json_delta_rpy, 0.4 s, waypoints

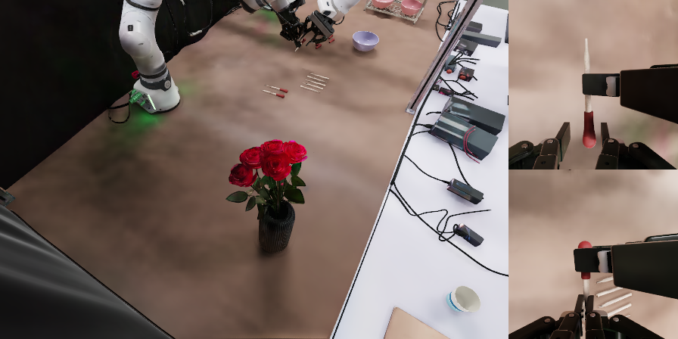R 390 21 120, 54 2 -84, 84 2 54, 5. L 404 74 116, -56 -9 -83, -83 0 56, 37. Camera 847 -1140 869, -29 48 -83, 86 51 0

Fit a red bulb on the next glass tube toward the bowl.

{"right": {"position": {"x": -1.9, "y": -48.5, "z": -0.3}, "rotation": {"roll": 9.2, "pitch": 10.4, "yaw": -21.2}, "grip": 0.00}, "left": {"position": {"x": 7.1, "y": 114.0, "z": 5.5}, "rotation": {"roll": -5.9, "pitch": -7.8, "yaw": -11.4}}}
